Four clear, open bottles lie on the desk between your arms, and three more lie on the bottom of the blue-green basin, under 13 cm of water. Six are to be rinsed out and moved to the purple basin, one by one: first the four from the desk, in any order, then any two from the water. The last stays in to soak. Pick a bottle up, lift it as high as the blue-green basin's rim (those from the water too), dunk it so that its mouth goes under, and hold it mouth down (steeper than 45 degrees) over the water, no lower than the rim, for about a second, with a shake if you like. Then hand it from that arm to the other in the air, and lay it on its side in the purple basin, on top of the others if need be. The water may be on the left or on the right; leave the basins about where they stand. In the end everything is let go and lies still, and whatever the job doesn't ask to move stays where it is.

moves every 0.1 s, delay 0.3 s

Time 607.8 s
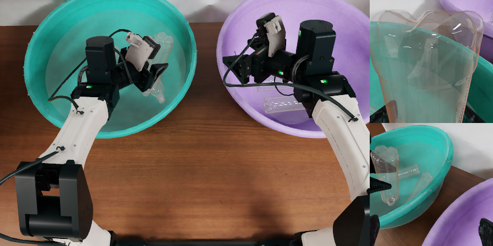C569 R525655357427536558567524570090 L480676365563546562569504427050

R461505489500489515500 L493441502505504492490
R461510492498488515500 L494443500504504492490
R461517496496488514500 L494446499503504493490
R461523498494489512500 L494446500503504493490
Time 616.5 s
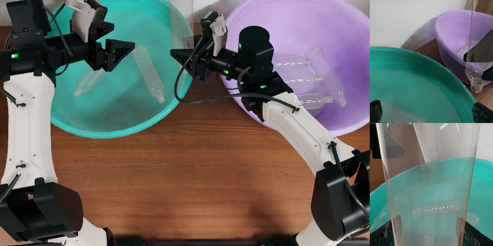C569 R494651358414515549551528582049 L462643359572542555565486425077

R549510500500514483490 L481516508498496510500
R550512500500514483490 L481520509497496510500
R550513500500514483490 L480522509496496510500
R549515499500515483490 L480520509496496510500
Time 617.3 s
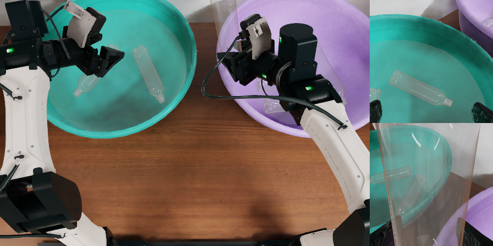C569 R524654357439542568577509563049 L452655360558560555572493431077

R544535491500516485490 L479521507496495510500
R544534491500516486490 L479521507496495510500
R544534490500516486490 L479522506495495510500
R545533491498517486490 L479522506495495510500
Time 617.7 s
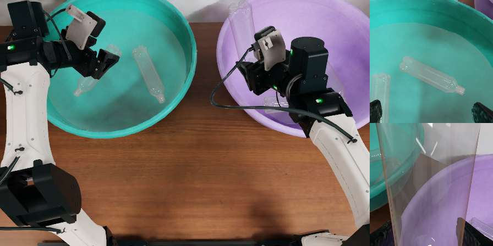C569 R534661354453548574584499554049 L448660362551567554575497434077

R545533491496517485490 L479522506495495510500
R547530493492518485490 L479521507495495510500
R547528494489518484490 L479521507495495510500
R545522496484516485490 L478521507495495509500
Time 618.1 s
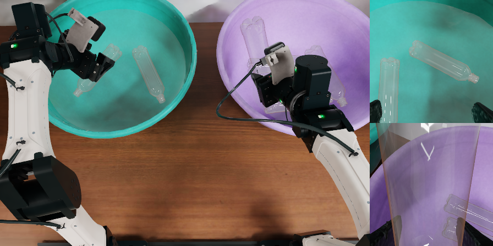C569 R545670352470553580590488542049 L443667363541575552578501437077

R543514502483515485490 L479521507494496509500
R539505509482513487490 L478520508493496509500
R537504509481511487490 L478520509493496510500
R534502510481510488490 L477520510493496510500
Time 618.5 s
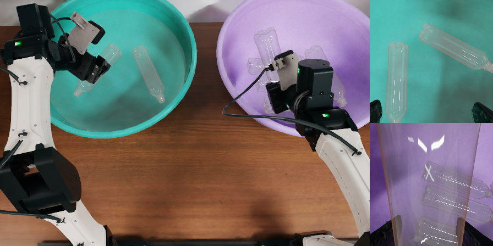C569 R557678349490567574593480532049 L438674364532581548580504440077

R533502510480509489490 L477519509493496510500
R531501511480508490490 L477519510493496510500
R531501511479507490490 L477519510492496509500
R529502511480506491490 L478519511492497509500
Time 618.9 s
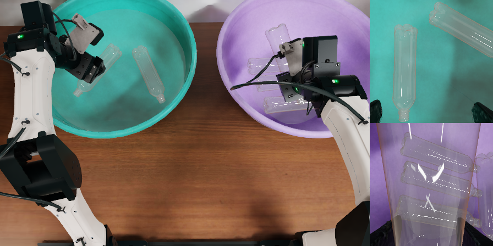C569 R566677351504583556593476528049 L433681366523588542581506442077

R527503511481505491490 L478519511492497509500
R525505509484504492490 L480519510492498508500
R522507508486503493490 L482517509494498507500
R519508505488502494490 L485516508495498506500
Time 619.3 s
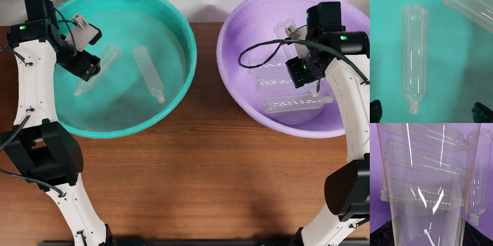C569 R573675354513593534593476529049 L427686369514593534582508443077

R516511504491502495490 L489513506497499505500
R514515503493502496490 L492511505498499503500
R513516500493502496490 L494511504
R513517499492502496490 L495511504
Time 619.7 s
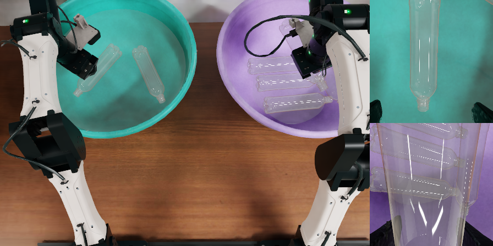C569 R578675357518596521592476531049 L422692371507596526582509444077

R513518499492502496490 L496512504499499501500
R513518499492502497490 L496513503
R512515498493502497490 L497514502
R510512498495501497490 L497512501
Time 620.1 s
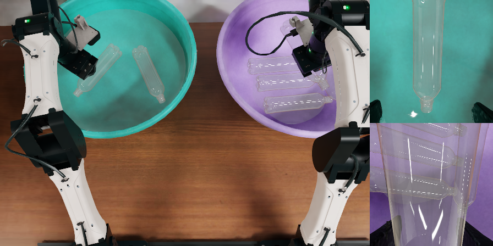C569 R579677358520596518592476531049 L422693372506596526582510444077

R509510497496501497490 L498512500
R508510497495501497490 L498512500
R508510497495501497490 L498512500
R508510497496501497490 L498512500
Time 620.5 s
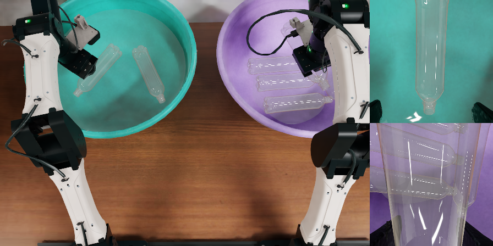C569 R580678358520597515592476531049 L421693373505596527582511444077

R507509497496501498490 L498510499
R505507497497501499490 L499506499
R503506498 L499502499
R501505498
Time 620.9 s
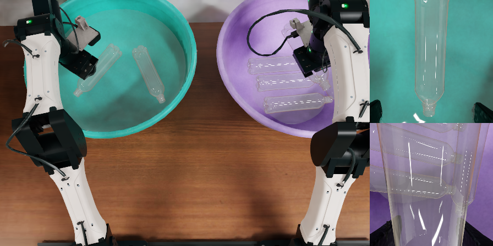C569 R581679358522597514592475532049 L421695373505596526582511444077

R499503498
R499502498
R499501498
hold
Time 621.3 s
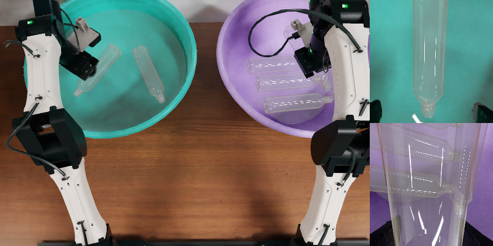C569 R582680358523597512592475531049 L421696373505597525582510444077

hold
hold
hold
hold
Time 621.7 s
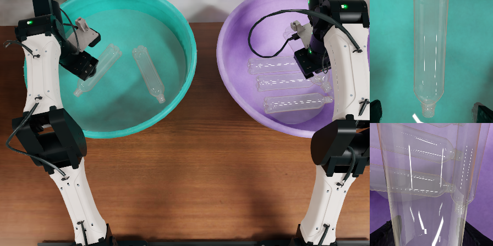C569 R582681357523597511592475532049 L421696373505597525582510444077

hold
R502511501 L499512503
R503524502 L499525505
R505530503 L499536505500500500500
R507524502 L500539504
R507516502505500500490 L500536502
R506509503505500500490 L501530502
R504504503505499500490 L501524502
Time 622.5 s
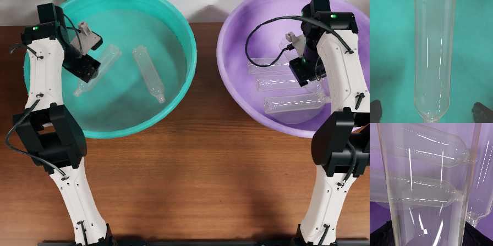C569 R583695358522597507592477532049 L420704375505596527582512445077

R503496504506499500490 L501514501
R503494504505499500490 L502511501
R503492506506500500490 L502510502
R503493507506500500490 L502511502
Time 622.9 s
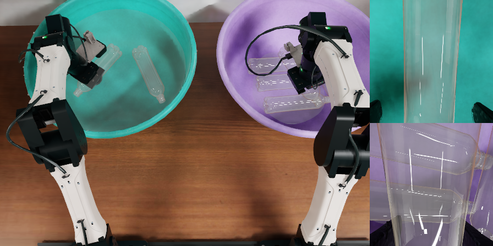C569 R585704357523597506592477533049 L420714376505596526582511444077

R502494505505500500490 L502512501
R502495504505500500490 L503511501
R503496504505500500490 L503509501
R503497503504500500490 L503509501
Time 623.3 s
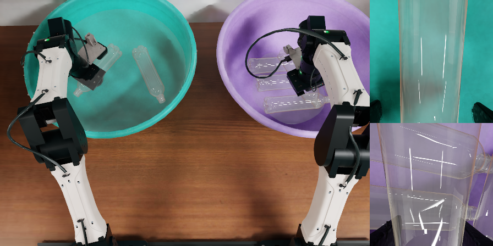C569 R585707358523597507592476533049 L420718377505596526582511445077

R503497502 L503508501
R503496501 L503506501
R503495501 L503503500
R503495500 L503501501
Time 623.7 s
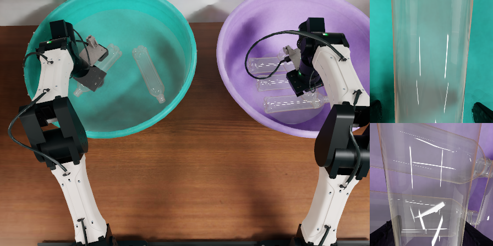C569 R586708359523597509591476532049 L420721377505596526582511445077

R503495500 L503501501
R503495500 L503500501
R503494500 L503500501
R502494501 L503500500
R501495502 L502500500
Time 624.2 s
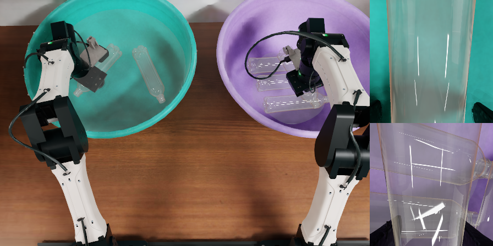C569 R586708359523597510591475532049 L420722377505596526582511445077

R499495502
R499495502
R499496502
R499496502
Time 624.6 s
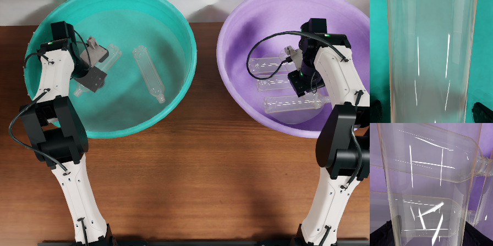C569 R587708358523597510592475532049 L420722377505596526583511445077

R499497502
R499497502
R499498501
R499498501
R499499501
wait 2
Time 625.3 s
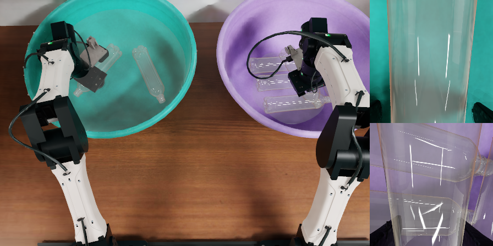C569 R587707358523597510592475532049 L420722377505597526583511445077

hold
R499501500500500500515 L500500500500500500460
R499501500500500500515 L500500500500500500460
R499501500499500500513 L500500500500500500460
L500500500500500500460
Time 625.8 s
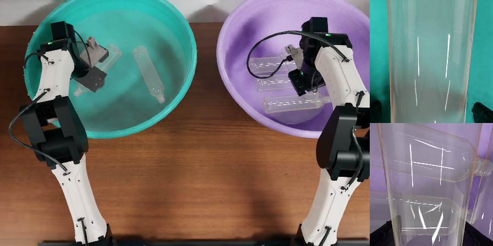C569 R587707359523597511592475531049 L420722377505597526583511445071

L500500500500500500460
L500500500500500500460
hold
R497481499 L501477496
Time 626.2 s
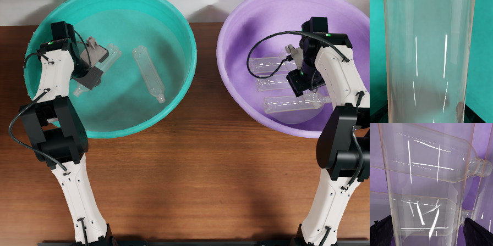C569 R587707359523597511591475531063 L420722377505597526583511445050

R494462498501500500500 L501454493
R490448503506501502500 L507432495505501498490
R487442506510501503500 L511413505513501497490
R488455506509501503500 L510422511515501497490
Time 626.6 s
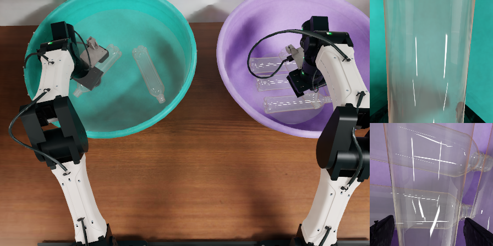C569 R586704357523597508592476532063 L420722375505597522583508445050

R483455507512502505500 L518418512518501494490
R480454506514503507500 L527420508517502492490
R476446506516503509500 L533414505517502490490
R481456505513502507500 L526427506516502492490
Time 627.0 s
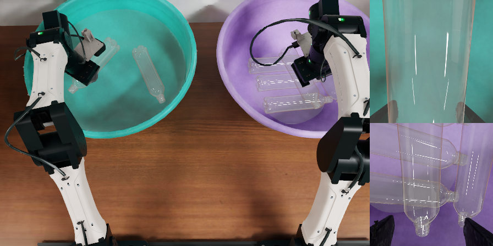C569 R584689358521597515592475530063 L422707373507597525583508445050

R481455504513503507500 L525423505517501491490
R480455503513503508500 L526421501517501490490
R476447504515503509500 L532412500518502489490
R481458502512502508500 L527425500516502491490
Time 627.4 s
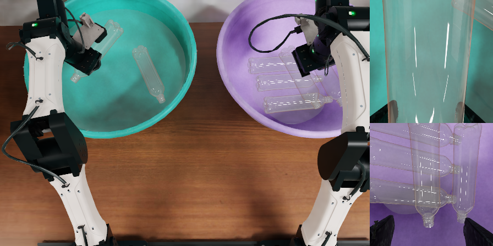C569 R579675359516595527594477526063 L429691374513593535583509445050

R488474501508502505500 L518444500513502494490
R494491500503501503500 L510465499508501495490
R495499501 L507474499506501497490
R496499501 L506475499506501497490
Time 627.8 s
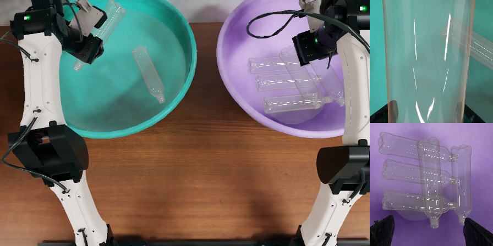C569 R574661360510591540596480521063 L436673375520587545584509446050

R496498501 L505475499506502498490
R496499501 L505477499505502498490
R497500501 L503480498505501499490
R499502501 L502487499503501500490
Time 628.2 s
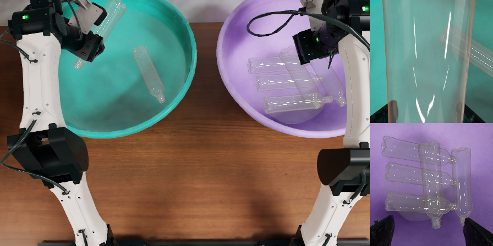C569 R574660360509591540596481521063 L436672375521586546584508446050

L500495499
L499503501
L499506500
L499506501
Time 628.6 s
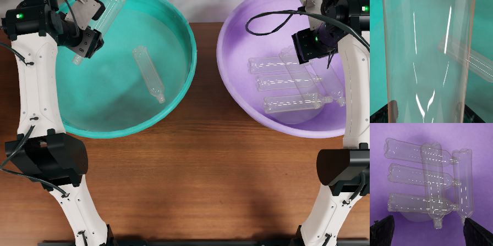C569 R573660360509591540596482520063 L437666375523584550583510446050

L499506501
L499505501
L499505501
L499505501
L499506501
L499506501
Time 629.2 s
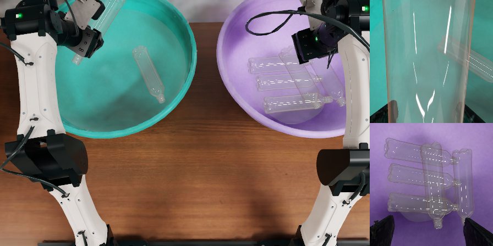C569 R573660360509591540596482520063 L437665374523584550583510446050

L499506501
L500506501
L499505501
L500504501
L500503500
L500501500
hold
